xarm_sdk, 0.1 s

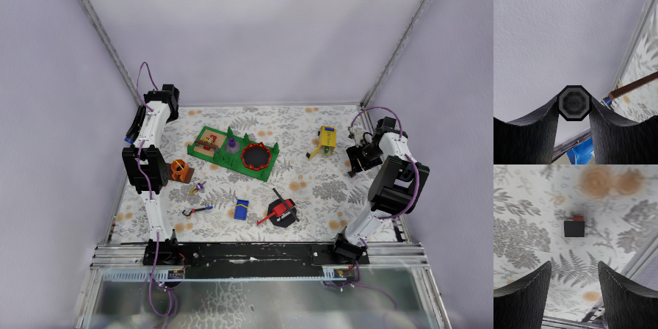R 323 -434 84, 24 9 -97, 34 -94 -1, 56. L 390 450 245, 6 88 -47, 5 -48 -88, 32. Camera -170 14 965, 51 2 -86, 0 -100 -2
right.set_servo_cartesian([323.0, -434.1, 83.8, -179.6, -14.8, 19.5])
right.set_gripper_position(532)
left.set_servo_cartesian([390.2, 449.8, 245.3, -118.3, -4.3, -1.9])
left.set_gripper_position(302)

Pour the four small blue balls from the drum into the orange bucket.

right.set_servo_cartesian([323.0, -433.9, 83.9, -179.5, -14.8, 19.5])
right.set_gripper_position(524)
left.set_servo_cartesian([410.2, 459.4, 232.3, -119.7, -17.7, 6.3])
left.set_gripper_position(0)
